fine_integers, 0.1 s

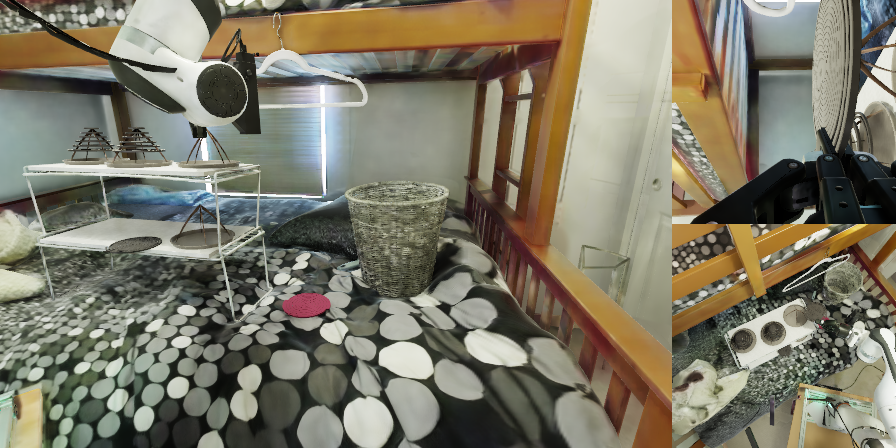R 338 -473 601, 99 -16 -4, -3 4 -100, 5. Camera -498 -238 587, 77 -56 -31, -60 -80 -2
33844,-47288,60056,-11287,13704,-12825,487

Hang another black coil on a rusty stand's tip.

33345,-48888,58886,-11147,13822,-12727,34
